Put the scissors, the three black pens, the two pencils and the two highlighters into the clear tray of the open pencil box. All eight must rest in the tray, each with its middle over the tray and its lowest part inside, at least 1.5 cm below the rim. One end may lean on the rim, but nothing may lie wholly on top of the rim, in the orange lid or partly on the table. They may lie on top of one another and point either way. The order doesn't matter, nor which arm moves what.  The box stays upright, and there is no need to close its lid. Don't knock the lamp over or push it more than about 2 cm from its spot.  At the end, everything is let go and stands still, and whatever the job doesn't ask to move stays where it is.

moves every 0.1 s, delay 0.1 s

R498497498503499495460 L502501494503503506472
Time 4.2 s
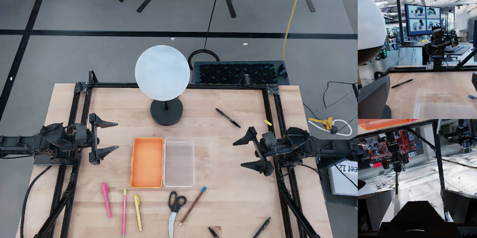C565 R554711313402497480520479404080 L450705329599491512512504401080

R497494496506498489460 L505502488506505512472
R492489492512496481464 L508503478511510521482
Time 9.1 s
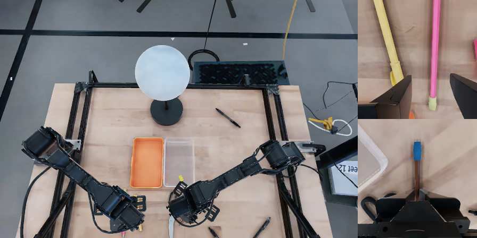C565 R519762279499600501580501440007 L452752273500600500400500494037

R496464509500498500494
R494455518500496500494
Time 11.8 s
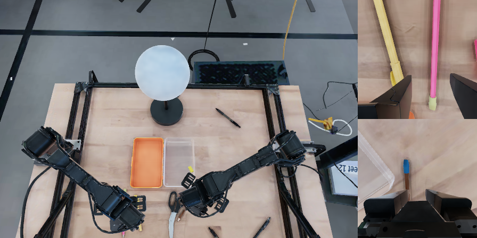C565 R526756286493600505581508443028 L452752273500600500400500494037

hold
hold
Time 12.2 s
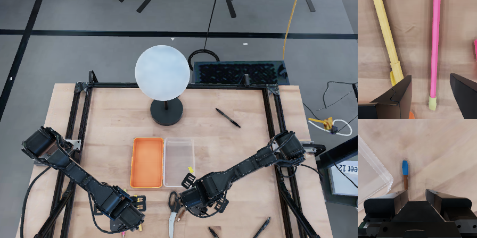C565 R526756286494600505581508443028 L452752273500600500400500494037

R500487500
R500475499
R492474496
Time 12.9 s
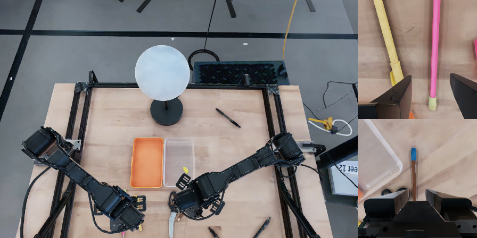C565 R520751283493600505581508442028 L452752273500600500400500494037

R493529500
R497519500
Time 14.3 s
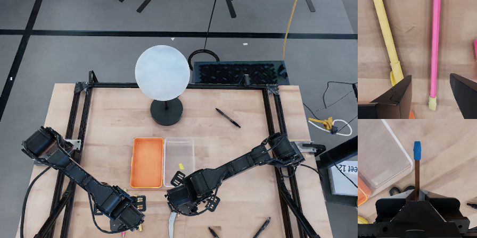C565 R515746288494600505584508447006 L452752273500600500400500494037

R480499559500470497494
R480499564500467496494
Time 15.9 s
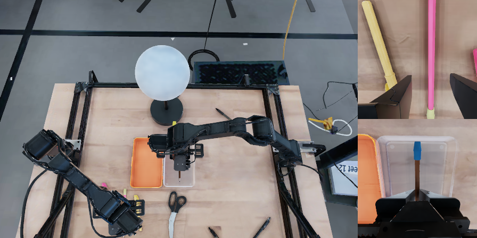C565 R504752324499600501600501500006 L450756270500600500400500496037

R499525500 L499520499
R500516500500501500494 L500513499
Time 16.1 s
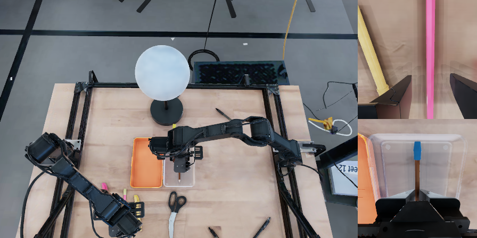C565 R504758324499600501600501500006 L449761269500600500400500496037

R500507500500501501514 L500506499500500500463
R501503500500500500513 L499503500500500500463
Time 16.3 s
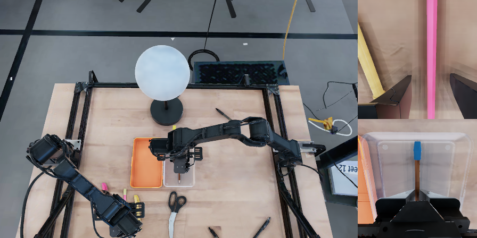C565 R504760324499600501600501499007 L449763269500600500400500496031

R500501500500500500511 L498498499499500500476
R499498500 L498499500500500500495
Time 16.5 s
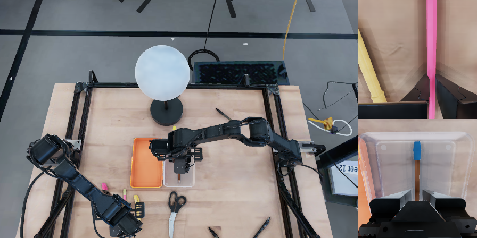C565 R504761324499600501600501499018 L449763269499600500400499496006

R501487499 L499499500500500500495
R502475498 L500500499500500500495
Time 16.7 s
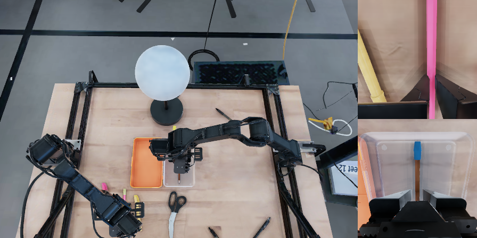C565 R504760324499600501600502499018 L449763269500600501400500496006

R511466492500501500520
R520464485499503499520
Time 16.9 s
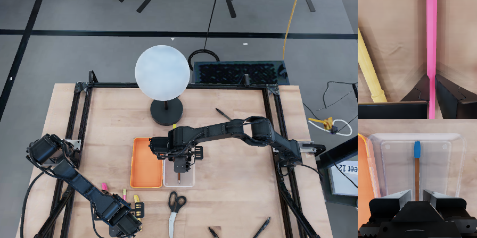C565 R505755323499600501600501499022 L449763269500600500400500496006

R536480473499506498512 L500488501
R547494464499509497500 L500476501
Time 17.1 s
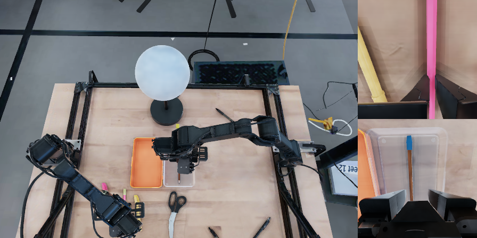C565 R510748319499600501600501496037 L449762269500600500400500496006

R554502458498512496500 L504463504
R555501458498515497500 L508456508
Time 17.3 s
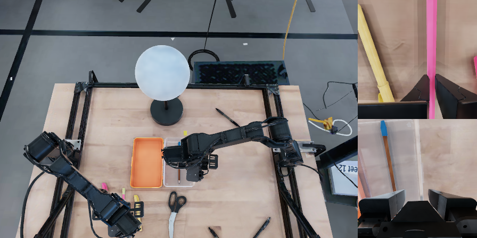C565 R520748311502600501599498489038 L449757270499600501400499496006

R556501457498516496500 L520469518
R556501458497517495500 L528487527500501500495
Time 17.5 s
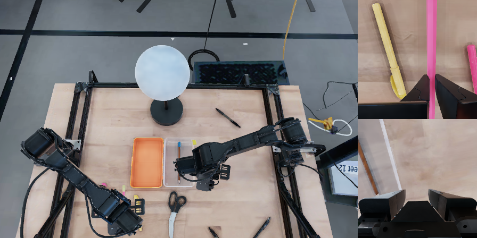C565 R531748303504600499598496479038 L452748272499600500400499496006

R556500457497518495500 L540498538500502500495
R556501457497519495500 L547499544
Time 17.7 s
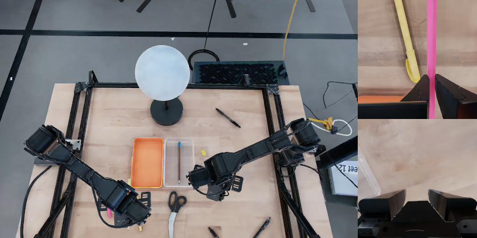C565 R542748294507600497594492467038 L458747278499600500400499496006

R556503457498519495500 L550500548500502499495
R556505457498518495500 L550500548
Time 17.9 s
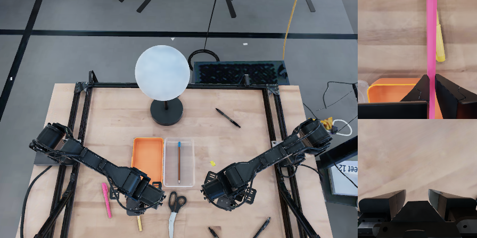C565 R553748285509599494589489455038 L468747287499600500400499498006

R556507457498516495500 L549499548501502500495
R556510458497515496500 L550498547
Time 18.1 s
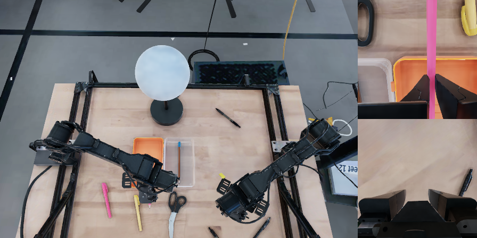C565 R564749276512599492582486445038 L478747297500600500400500499006

R553513459498513496500 L548499546501502500495
R551515460498511497500 L547499545
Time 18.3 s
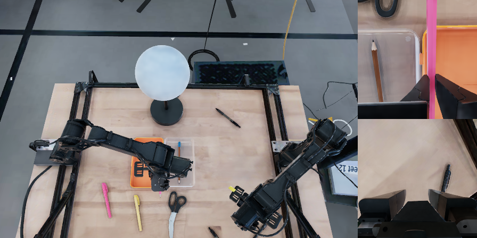C565 R575751268513599489576483437038 L487747306499600500400499499006

R540513469499507498500 L536499536
R530512478499505498500 L526499525
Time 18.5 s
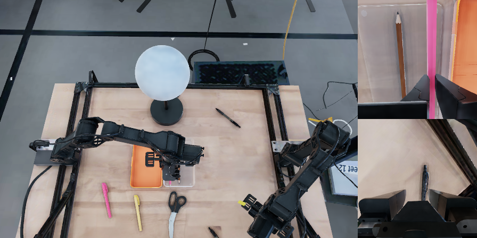C565 R585754260514598487571481432038 L496747315499600500400499501006

R514506489 L513500511
R505502497 L505500504
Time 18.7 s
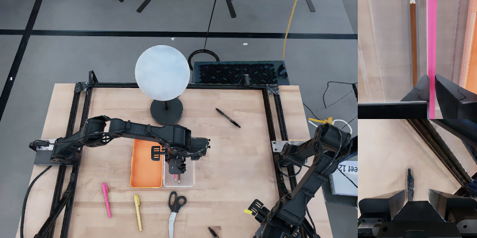C565 R590756256514598486569480431038 L500747319499600500400499500006

hold
hold
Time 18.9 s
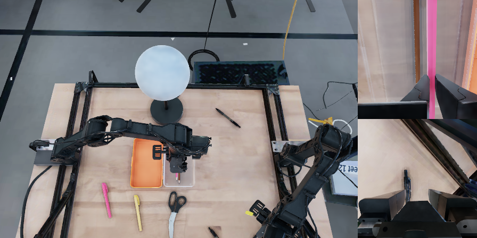C565 R590756256514598485568480430038 L501747320499600500400499500006

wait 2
R491500496 L501508498
R481500492 L502517495
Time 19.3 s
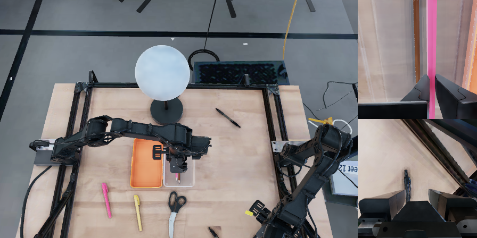C565 R590756256514598486569480430038 L501747320499600500400499501006

R474502488500499501500 L501525497
R472504486 L500527500
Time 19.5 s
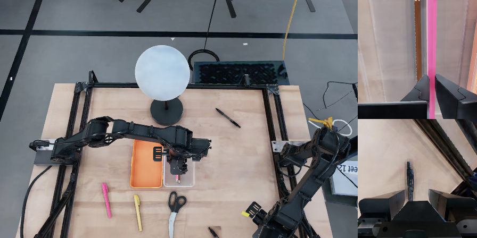C565 R585756254514598485569480430038 L501751319499600500400499501006

R481511489 L500521501
R492515493 L499514500
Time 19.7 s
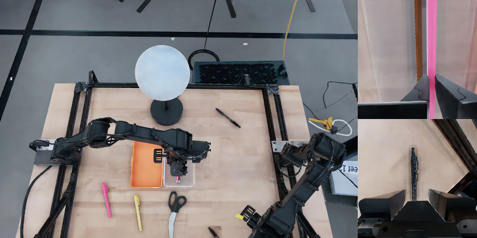C565 R580758251514598486569480431038 L501756319499600500400499501006

R499513497 L499507500500500500514
R500509498 L500503500500500499514
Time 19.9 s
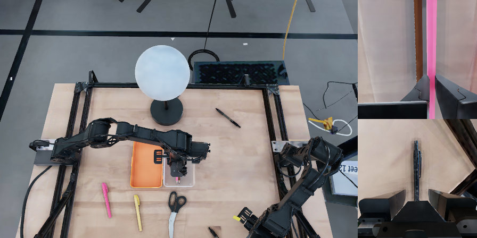C565 R579761250514598486570480431038 L501758319499600500400499501007

R500506499500500500462 L500500500500500500511
R501504500501500500462 L499499500
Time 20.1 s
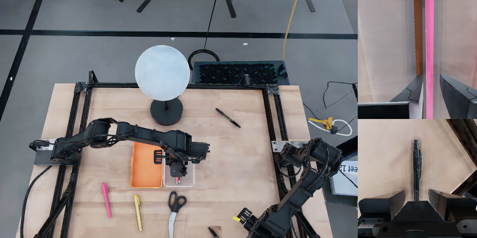C565 R579761250514598485570480431031 L501759319499600500400499501018

R501503501501500500475 L498486500
R501502500500500500491 L497475499
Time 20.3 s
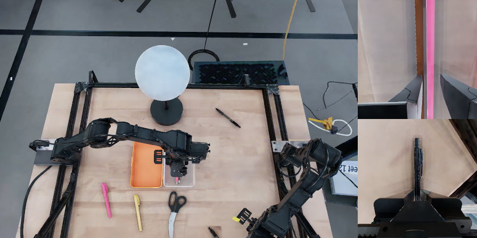C565 R579762250513598485570480431010 L501758319499600500400499501019

R501502501500500499491 L488473494499499500521
R501502502501501499491 L478478490499499500521
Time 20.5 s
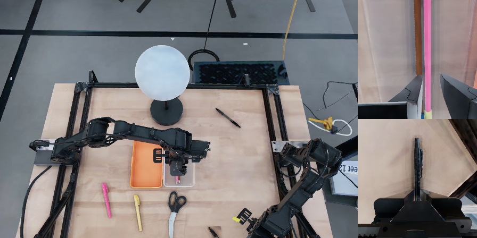C565 R579762249513598485570480431010 L500752318499600500400499501023

R499491503 L461490481500497500513
R497480505 L449498474500494500500
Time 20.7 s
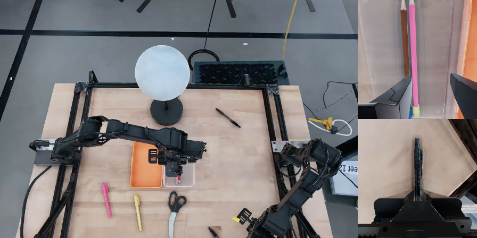C565 R579762250514598485569480431010 L495749316499600500400499500038

R484468516500497501491 L439503470500492501500
R472462527500494502491 L437502471499491500500
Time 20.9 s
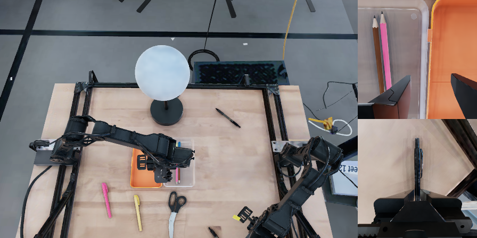C565 R578757252514598487569480431010 L484748310499600500400499495039

R460470539501490503491 L436501470499490500500
R454481545502487504491 L437501469500489501500
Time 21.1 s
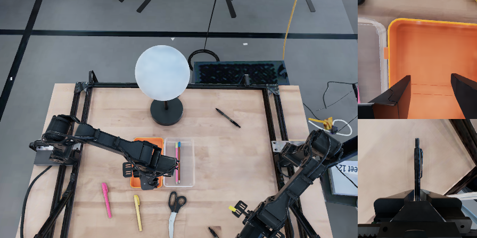C565 R572750258514598487573481434010 L471748304500600500401500489039

R451491547502484505491 L437504469500490501500
R450495548502483505491 L436507470500491501500
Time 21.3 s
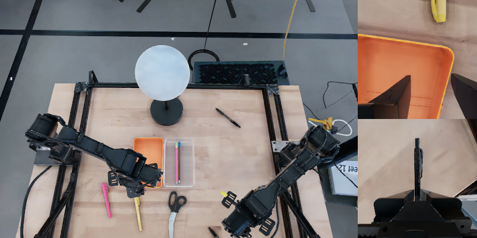C565 R562747267512599490579484441010 L459748298499600500402499482039

R451499548503481505491 L439514472499492500500
R450499548503481506491 L442520472499493500500
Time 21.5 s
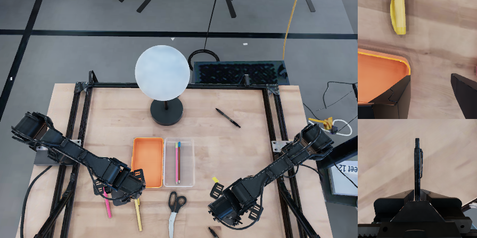C565 R552746277510599493587487452010 L446750292500600501403500476039

R450499548503480506491 L456520479500495500500
R450498548502481506491 L469517485500497501500
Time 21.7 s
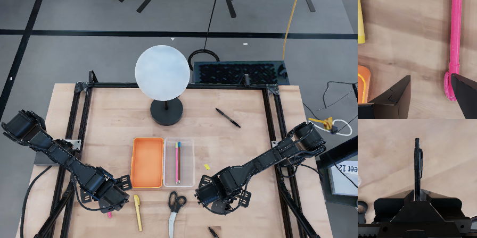C565 R543746287507600496593492464010 L436754287500600500404500472039

R450498548502482505491 L486508494
R450499548503483505491 L495503498
